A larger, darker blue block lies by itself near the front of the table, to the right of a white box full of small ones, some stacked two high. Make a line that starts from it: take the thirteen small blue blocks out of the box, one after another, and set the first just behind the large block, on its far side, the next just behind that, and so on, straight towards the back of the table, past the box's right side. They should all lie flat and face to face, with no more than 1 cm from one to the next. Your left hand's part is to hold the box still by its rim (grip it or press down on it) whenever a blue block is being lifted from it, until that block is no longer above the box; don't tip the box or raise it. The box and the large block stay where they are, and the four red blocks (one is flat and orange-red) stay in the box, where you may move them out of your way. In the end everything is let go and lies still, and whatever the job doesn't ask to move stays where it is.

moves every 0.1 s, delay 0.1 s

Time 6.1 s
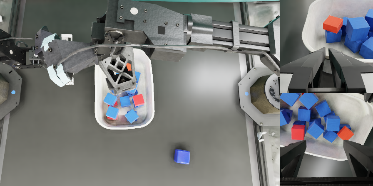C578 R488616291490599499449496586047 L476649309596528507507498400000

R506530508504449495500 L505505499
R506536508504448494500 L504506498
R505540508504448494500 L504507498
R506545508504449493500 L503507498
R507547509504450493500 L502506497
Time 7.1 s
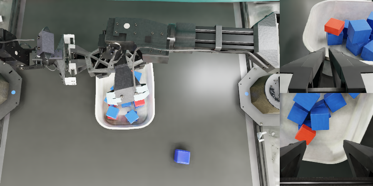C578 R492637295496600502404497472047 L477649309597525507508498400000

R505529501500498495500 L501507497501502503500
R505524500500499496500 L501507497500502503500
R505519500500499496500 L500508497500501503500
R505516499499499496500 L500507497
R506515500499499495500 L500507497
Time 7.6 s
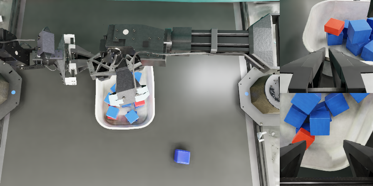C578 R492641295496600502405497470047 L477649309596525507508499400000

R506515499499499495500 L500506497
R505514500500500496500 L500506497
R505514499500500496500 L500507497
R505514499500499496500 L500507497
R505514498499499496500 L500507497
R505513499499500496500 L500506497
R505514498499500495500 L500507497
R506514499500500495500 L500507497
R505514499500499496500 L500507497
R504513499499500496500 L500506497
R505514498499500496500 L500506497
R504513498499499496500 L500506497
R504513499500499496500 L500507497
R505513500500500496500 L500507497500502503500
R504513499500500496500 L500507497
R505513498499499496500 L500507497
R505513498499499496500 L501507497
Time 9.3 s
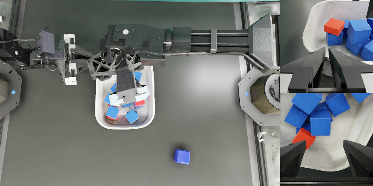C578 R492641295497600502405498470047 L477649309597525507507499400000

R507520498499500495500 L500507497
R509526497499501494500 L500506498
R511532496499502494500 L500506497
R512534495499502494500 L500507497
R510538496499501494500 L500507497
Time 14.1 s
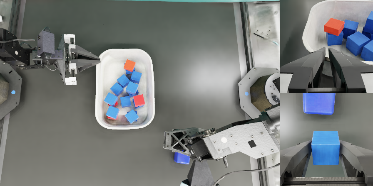C578 R540652245498600502400498507029 L477649309597525507507499400000

R512521500507498492490 L500507498
R510529497506498493490 L500506498
R507537494504498495490 L500507497
R505538493502498497490 L500507497
R507537494502498497490 L500507498
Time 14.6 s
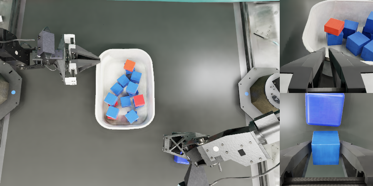C578 R540661243501600506400500506029 L477649309597525507507499400000

R509532498503499496490 L500506498
R511527500503499495490 L500506498
R512520501503499495516 L500507497
R511517502503499495516 L500507497
R511515502503499495512 L500507498
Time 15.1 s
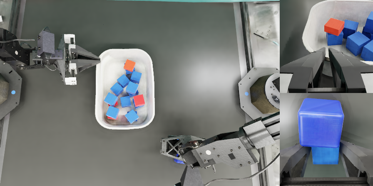C578 R540666242501600506400500506043 L477649309597525507507499400000

R511514502502499496500 L500507498
R510505501502499496500 L500507497
R509495501502499496500 L500506497
R508467501502499496500 L500506498
R504442500502499497500 L500508497
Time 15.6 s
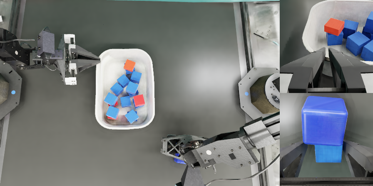C578 R541662243502600507400502507044 L477649309597525507507499400000

R489433506501501498500 L500507497
R475435512500503498500 L500507497
R453460523500507498500 L500506497
R436481531499510499500 L500506497
R426501535499511498500 L500507497
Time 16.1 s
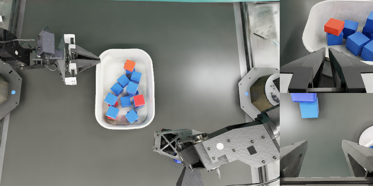C578 R526636248501600505401500514044 L477649309597525507507499400000

R423508535499511498500 L500507497
R423511534499510498500 L500507497
R425512532499510498500 L500507498
R438514526499508498500 L500507497
R452517521499506498500 L500507497
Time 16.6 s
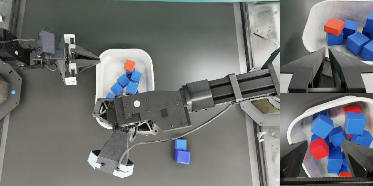C578 R492636264500600503405499530044 L477649309597525507507499400000

R473523510499503498500 L500507497
R488528503 L500507497
R497523499 L500507498
R500515498 L500507498
R502512497 L500506497
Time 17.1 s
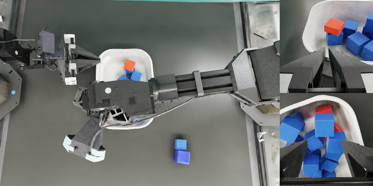C578 R484640267499600502406499534044 L477649309597525507507499400000

R502512497 L500506497
R502512497 L500507497
R502509498 L500507497
R502507499 L500507497
R502507499 L500507497
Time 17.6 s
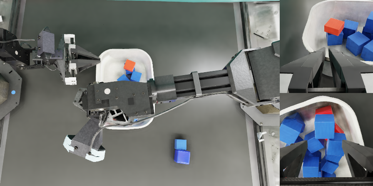C578 R484642267500600502406499534044 L477649309597525507507499400000

R502507499 L500507498
R502507498 L500507498
R502507498 L500507497
R502507498 L500507498
R502507499 L500506498
R502507498 L500506498
R502507499 L500507497
R502506499 L500507497
R502505500 L500507498
R502506499 L500507498
R501504498 L500507498
R502505499 L500507497
R502504500 L500507497
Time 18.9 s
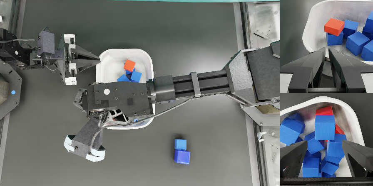C578 R484643267501600502406500534044 L477649309597525507507499400000

R502503500 L500506498
R501503499 L500506498
R502503499 L500506497
R502503500 L500507497
R501502499 L500507497
R501503499 L500507497
R501503499 L500507498
R501503499 L500507498
R501503499 L500507498
R501502499 L500506497
R502513499501501499500 L500506497
R503524499 L500507497
R502530500 L500507497
R501529499 L500507498
R501525499 L500507497
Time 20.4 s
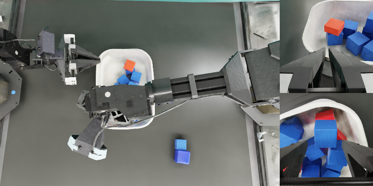C578 R485651267501600502406500534044 L477649309597525507507499400000

R502523499 L499508497
R502517499 L500507498
R501513499 L500506497
R501509499500501499473 L500506497
R501505499500501500473 L500506498
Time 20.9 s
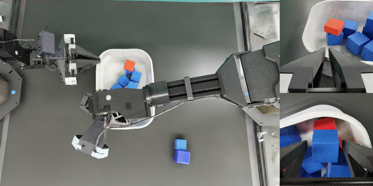C578 R485657267501600502406500534033 L477649309597525507507499400000

R502504498500501500485 L500507497
R502504498500500499489 L500507498
R501494498500500499489 L500507498
R500484499500500499489 L500507497
R500463499 L500507497
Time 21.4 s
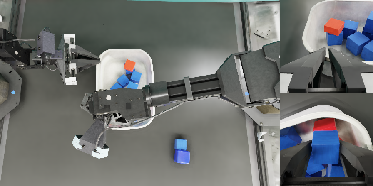C578 R485656267503600502406502534029 L477649309597525507507499400000

R499446498 L500506497
R514454494500497502490 L500506498
R529467491500494503490 L500507498
R554482483500489502490 L500507497
R572491478500486502490 L500507497
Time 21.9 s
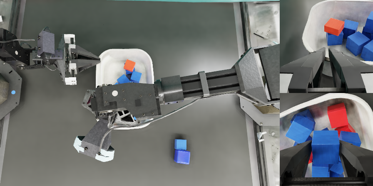C578 R495643266503600502404502529029 L477649309597525507507499400000

R583493477500485502490 L500507497
R587495477499486502490 L500507497
R585502479500486501490 L500506498
R581507480500486500490 L500506498
R560528485500489500490 L500507497
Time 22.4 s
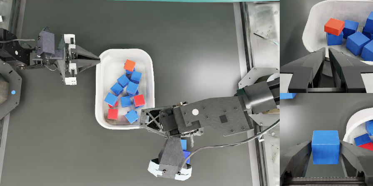C578 R531642256500600502400500508029 L477649309597525507507499400000

R542547489500492500490 L500507497
R522546494500496499490 L500507498
R510536495 L500507498
R505522496 L500507497
R504513498 L500507497
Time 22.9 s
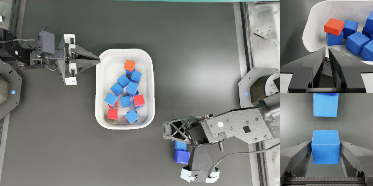C578 R541655253498600501400498501029 L477649309597525507507499400000

R505508499 L500507497
R505508499 L500507497
R504507499 L500507498
R504507499 L500507498
R504507499 L500506497
R504506499 L500506497
R504506499 L500507498
R504506499 L500507497
R504506499 L500507498
R504506499 L500506498
R504505500 L500506497
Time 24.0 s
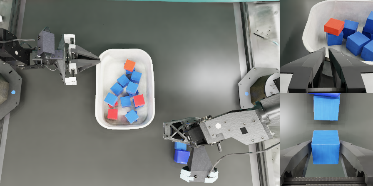C578 R541657252499600501400499500029 L477649309597525507507499400000

R503503500 L500507497
R501502500 L500507498
L500507498
L500506498
L500506497
L500506497
R499507499 L500507497
R498512498 L500507497
R499518496 L500507497
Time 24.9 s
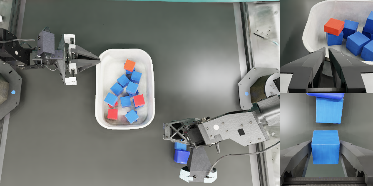C578 R541659252500600502400500501029 L477649309597525507507499400000

R499521496 L500506497
R501518496 L500506497
R501514497 L500507497
R501508499500500500518 L500507497
R501504500500500500518 L500507498
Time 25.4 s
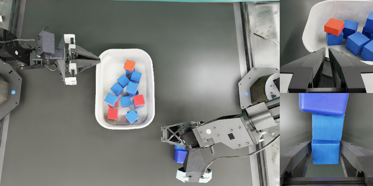C578 R541666250500600502400500500033 L477649309597525507507499400000

R501503500500500500512 L500507498
L500507498
R500493500 L500506497
R499484500 L500507497
R496457501500498500500 L500507497
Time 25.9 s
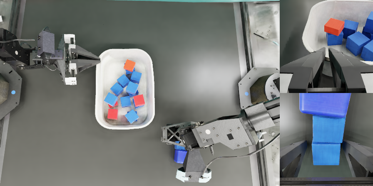C578 R542666251502600503400502501046 L477649309597525507507499400000

R489431501499496502500 L500507497
R472425509499485502500 L500506497
R457430518499477502500 L500506497
R439454531499471502500 L500507497
R427474538500467502500 L500507498
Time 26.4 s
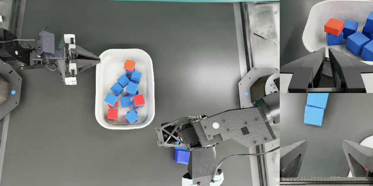C578 R530640254501600502404502472046 L477649309597525507507499400000

R421490541500465501500 L500507498
R420494541500465501500 L500506497
R423496540500465501500 L500506497
R424494540500465502500 L500507498
R440497533500471502500 L500507498
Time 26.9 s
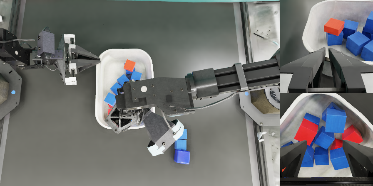C578 R498640270501600502436502423046 L477649309597525507507499400000

R455499527500477502500 L500507497
R475504516500487502500 L499507497
R487508510500495502500 L499507497
R494503506 L500507497
R496497505 L500507497
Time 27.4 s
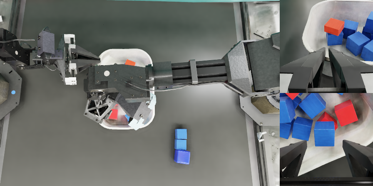C578 R487645276501600501453501412046 L477649309597525507507499400000

R498493505 L500507497
R499492505 L500506498
R499493505 L500506498
R498493505 L500506497
R499493505 L500507497
R499493505 L500507498
R499492505 L500507498
R499492505 L500506497
R499493505 L500506497
R499493505 L500507498
R499492504 L500506498
